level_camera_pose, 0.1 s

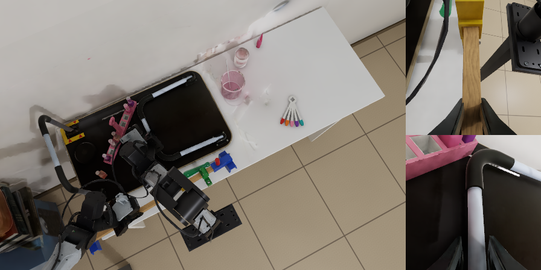R -199 1219 333, -5 57 82, 79 -48 38, 27. L -213 1153 47, 71 67 24, 50 -23 -84, 16. Camera 1249, 0 97 26, 100 0 0
R450805333495557582579452538027 L447788262571567524550477416016

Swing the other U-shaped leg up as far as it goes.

R450804335494557582579452539026 L447788262571567523550477416000
